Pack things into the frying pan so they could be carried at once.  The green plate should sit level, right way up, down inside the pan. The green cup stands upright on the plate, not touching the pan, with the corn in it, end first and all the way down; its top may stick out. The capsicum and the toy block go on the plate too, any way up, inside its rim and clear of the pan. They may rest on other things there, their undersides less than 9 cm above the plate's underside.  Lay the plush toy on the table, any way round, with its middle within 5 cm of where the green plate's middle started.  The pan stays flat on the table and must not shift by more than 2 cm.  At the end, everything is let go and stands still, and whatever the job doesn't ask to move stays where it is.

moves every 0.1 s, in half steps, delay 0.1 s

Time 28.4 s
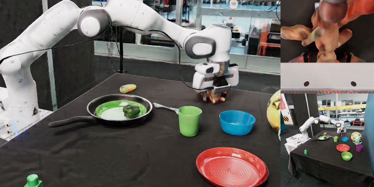C522 R576629560500600499409500459075e458552560

R498500500502500500460
R498498500502500500460
R498498500502500500460
R498498502502500500460
R498498502502500500461
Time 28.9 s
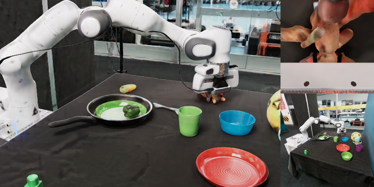C522 R576630560500600499409500459039e458552560

R498498502500500500462
R498498502500500500462
R498478502
R498456502
R498422500
R496394500
R492396500
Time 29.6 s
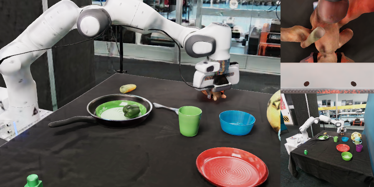C522 R576625560502600500409501459038e457550560

R492410502
R492444502
R494472502
R494490502
R494496502
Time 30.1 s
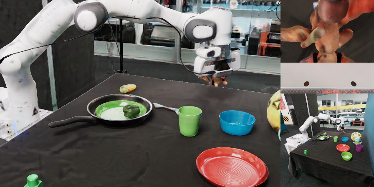C522 R576613560502600500409502459038e455546560

R496496502
R496496502
R498496502
R500496502
hold
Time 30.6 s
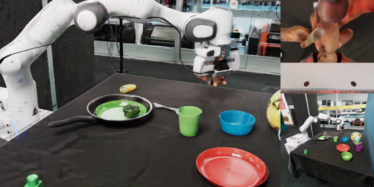C522 R575612560500600500409500459038e455546560

hold
hold
hold
R502502502
R502502502
R502502502
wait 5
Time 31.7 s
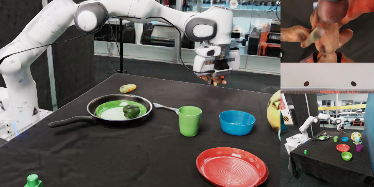C522 R575612560500600500409500459038e455547560

hold
R496478492
R493456486500498500490
R464442446500496500490
R436434409500494500490
R402444371502492500490
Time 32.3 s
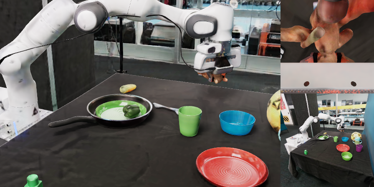C522 R575608557501600499409500458038e454545559

R375456350502490502490
R361474345504490500490
R353486353504490500490
R352496361504492498490
R354500367506492498490
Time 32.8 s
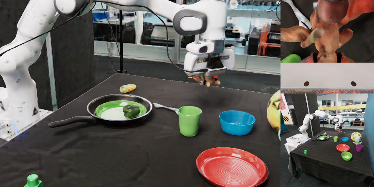C522 R559602527499600497411498455038e443530550

R358502371506490496490
R360500371506490496490
R362500371504490494490
R364498371504492494490
R368498372504492494490
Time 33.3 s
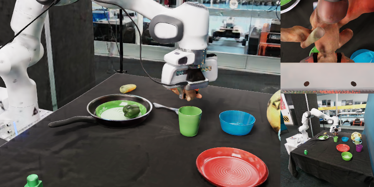C522 R537603498498600498413497451038e431521543

R370498374504492494490
R372498374504490494490
R374498374504490494490
R378500374502492492490
R380500374502492492490
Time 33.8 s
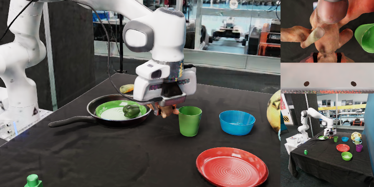C522 R516603469497600499415497447038e424518536

R382508376502492492490
R384516376502490492490
R392542379502490492490
R402570379502490494490
R428602407502490496490
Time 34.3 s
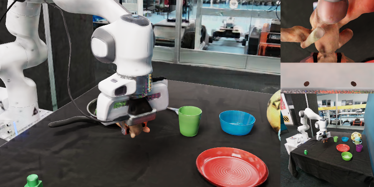C522 R494605442498600500417499444038e420518529

R453624432500490496490
R482612463500492496490
R499592484500494496490
R504564496500496494490
R504544500500498494490
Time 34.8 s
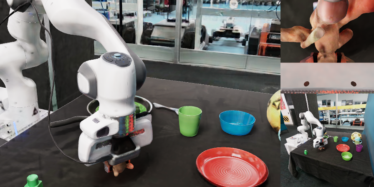C522 R485624431497600500419498441038e423525521

R502524500500498492490
R500510502500498492490
R500504502500498492490
R500502502500498494490
R498502502500498494490
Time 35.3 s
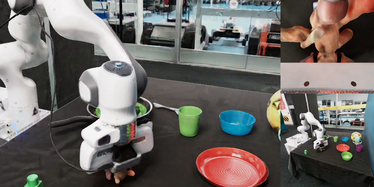C522 R486628431498600500419498441038e425527519

R498502502500498494490
R498504502
R496504504
R494504506
R494502506
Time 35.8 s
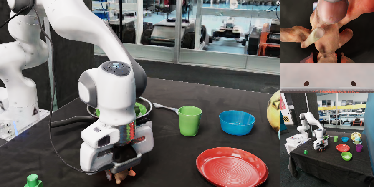C522 R486628430500600500420500440038e424527519

R496500506
R498496504
R500494504
R498494504
R498494504
R498494504500500500526
